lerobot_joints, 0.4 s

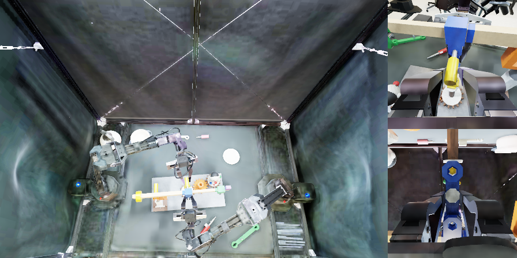R joints 29 45 -26 -71 108 116, -54 20 167, 98 10 -17, -10 100 1, 18. L joints 27 18 -1 -58 89 108, 13 31 206, -82 -23 -52, -28 96 2, 17. Camera -232 12 1256, 45 -1 -90, 1 -100 2
{"right_j1.pos": 29.4, "right_j2.pos": 45.3, "right_j3.pos": -26.0, "right_j4.pos": -71.5, "right_j5.pos": 108.3, "right_j6.pos": 116.4, "right_grip.pos": 29, "left_j1.pos": 26.7, "left_j2.pos": 17.8, "left_j3.pos": -0.6, "left_j4.pos": -57.5, "left_j5.pos": 89.2, "left_j6.pos": 107.6, "left_grip.pos": 28}

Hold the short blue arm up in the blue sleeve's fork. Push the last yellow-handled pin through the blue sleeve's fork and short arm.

{"right_j1.pos": 28.0, "right_j2.pos": 43.5, "right_j3.pos": -26.0, "right_j4.pos": -71.9, "right_j5.pos": 108.4, "right_j6.pos": 116.2, "right_grip.pos": 0, "left_j1.pos": 25.3, "left_j2.pos": 17.6, "left_j3.pos": 0.6, "left_j4.pos": -59.8, "left_j5.pos": 88.8, "left_j6.pos": 107.6, "left_grip.pos": 0}
